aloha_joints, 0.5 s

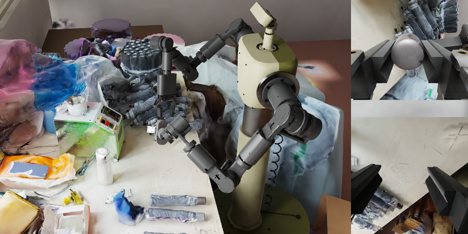R joints -42 94 74 -95 34 128 99, 417 -99 225, 6 32 -94, -85 -48 -22, 56. L joints -120 -92 123 -98 -57 77 -40, 463 3 230, 6 -87 -50, -17 -50 85, 31. Camera 533 1500 1315, -8 -82 -56, -99 10 0
[-2.094, -1.602, 2.141, -1.712, -1.003, 1.348, -0.690, 0.40, -0.733, 1.644, 1.285, -1.655, 0.601, 2.229, 1.725, 0.72]

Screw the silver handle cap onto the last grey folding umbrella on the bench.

[-2.153, -1.590, 2.017, -1.759, -1.056, 1.496, -1.356, 0.00, -0.634, 1.506, 1.034, -1.688, 0.827, 2.352, 1.270, 0.82]
